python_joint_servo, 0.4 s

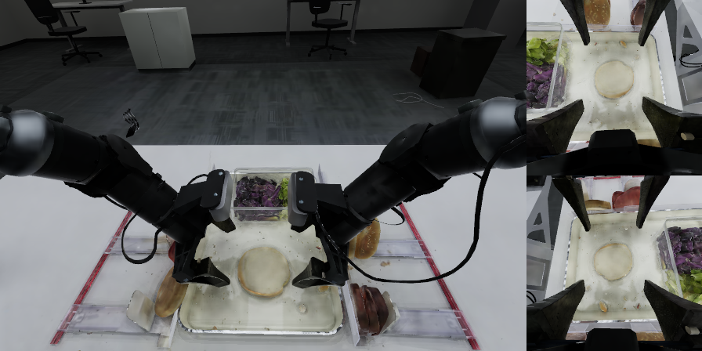R joints 22 99 -47 57 40 -108, 250 -55 68, 1 56 -83, 100 -4 -2, 100. L joints -18 98 -47 -53 42 105, 254 71 64, 0 -55 -83, -100 -2 1, 100. Camera 5 -8 433, 77 3 -64, 1 -100 -3
right.servo_j([0.390, 1.729, -0.825, 0.987, 0.702, -1.891])
right.gripper.move(0.100)
left.servo_j([-0.323, 1.712, -0.816, -0.931, 0.732, 1.841])
left.gripper.move(0.100)

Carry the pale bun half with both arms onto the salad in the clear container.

right.servo_j([0.407, 1.788, -0.845, 1.032, 0.685, -1.953])
left.servo_j([-0.341, 1.770, -0.838, -0.979, 0.718, 1.903])
